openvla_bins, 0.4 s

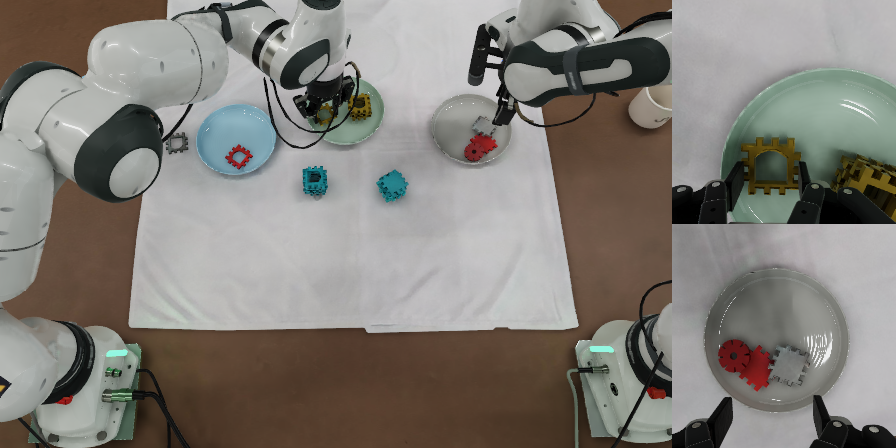R 351 -248 1064, 2 35 94, 24 -91 33, 70. L -25 -256 1158, 1 35 94, 91 -39 14, 50. Camera 1031, -2 -34 -94

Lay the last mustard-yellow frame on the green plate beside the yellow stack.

128 128 128 128 128 128 200 128 128 128 128 128 128 87
